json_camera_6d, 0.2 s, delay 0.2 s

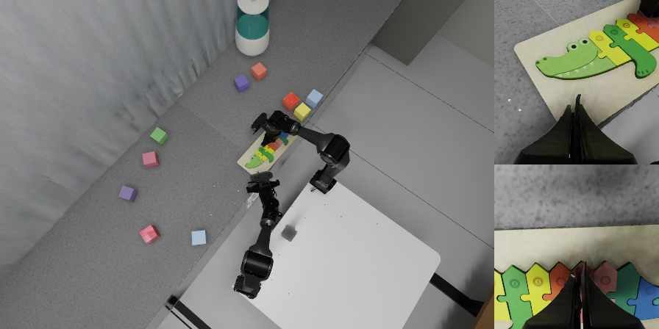R 108 -120 1430, -8 21 98, 65 -73 21, 0. L 53 54 1386, -23 -54 81, 97 -23 12, 0. Camera 1365, 0 -27 -96
{"right": {"position": [0.108, -0.120, 1.430], "rotation": [-0.755, -0.651, 0.079, 0.651, -0.730, 0.206], "gripper": 0.000}, "left": {"position": [0.053, 0.054, 1.386], "rotation": [-0.121, -0.808, -0.576, 0.967, -0.228, 0.118], "gripper": 0.000}}

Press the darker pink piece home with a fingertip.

{"right": {"position": [0.119, -0.131, 1.424], "rotation": [-0.756, -0.649, 0.084, 0.651, -0.732, 0.201], "gripper": 0.000}, "left": {"position": [0.052, 0.056, 1.387], "rotation": [-0.125, -0.814, -0.568, 0.964, -0.235, 0.123], "gripper": 0.000}}
